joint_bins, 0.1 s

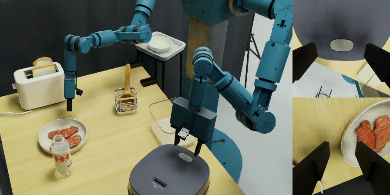R joints 142 -114 94 53 -13 -90 42, 603 -234 91, 24 15 -96, 47 85 25, 39. L joints -123 -77 125 -117 -27 128 -59, 489 384 256, 17 4 -99, 21 -98 -1, 72. Torso joints 312. Base. Head -3 53. Camera 1152 980 1170, -49 -61 -62, -77 63 0

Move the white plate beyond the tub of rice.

130 129 128 121 129 133 128 133 130 129 130 127 132 125 128 109 128 128 128 128 128 128
